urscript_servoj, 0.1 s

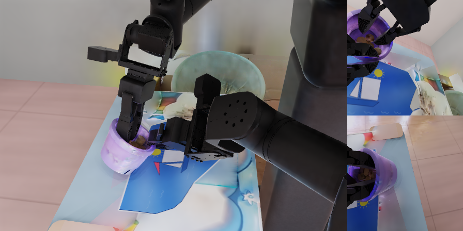R joints -42 -28 76 -95 -124 13 -57, 382 26 84, 20 32 -93, -15 -92 -35, 27. L joints 10 31 -47 -112 -34 29 -7, 322 8 63, 64 -48 -60, -76 -29 -58, 7. Camera 189 621 587, 11 -80 -58, -99 -14 0
servoj([-0.7343, -0.4957, 1.3248, -1.6545, -2.1682, 0.2192, -0.9917]) # right
rq_move(183) # right
servoj([0.1819, 0.5447, -0.8279, -1.9520, -0.5901, 0.4983, -0.1286]) # left
rq_move(235) # left

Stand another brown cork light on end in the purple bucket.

servoj([-0.7307, -0.5111, 1.3206, -1.6934, -2.1724, 0.2088, -1.0126]) # right
rq_move(255) # left
